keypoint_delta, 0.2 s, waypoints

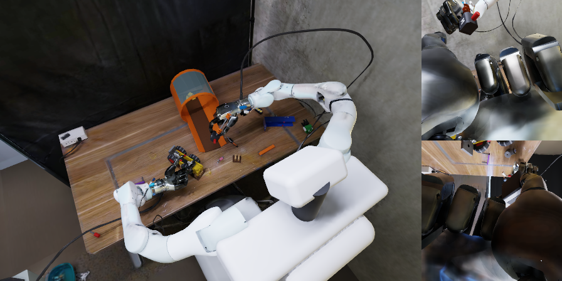R 28 974 687, -39 60 -70, 90 41 -16, 34, tips 34 -136 244, 36 -181 245, 32 -137 143, 51 -142 133, 63 -143 118. L -109 1036 574, 55 -65 52, 79 60 -8, 52, tips -47 135 237, -47 198 237, -17 148 143, 1 156 132, 19 160 122. Camera 1249, 0 83 55, 100 0 0

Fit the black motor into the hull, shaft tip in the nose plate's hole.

R500500500531513495470486505t500500500i500501500 L566499539492465477472480484t500501500i500499500l500500500
